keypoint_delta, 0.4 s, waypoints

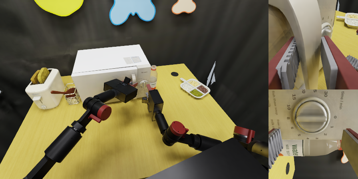R 73 502 523, -21 0 98, -1 -100 0, 56. L -7 462 536, 56 32 76, 80 0 -60, 19. Base. Head -20 43. Camera 638, -1 69 73, 100 1 0

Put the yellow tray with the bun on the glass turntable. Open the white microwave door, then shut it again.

R485499531500506499500497500 L499497503511502489491502506 E501500
